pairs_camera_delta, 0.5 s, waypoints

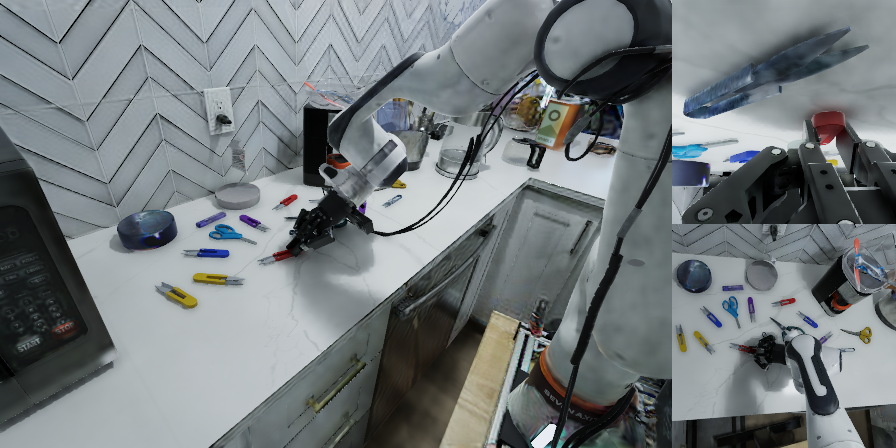R -99 58 766, -69 73 -1, 52 48 -71, 21. Camera 478, 5 -84 -53

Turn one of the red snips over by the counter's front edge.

position x=+3 y=-22 z=-22 rotation rx=+2.2 ry=-1.5 rz=-4.8 grip=-21
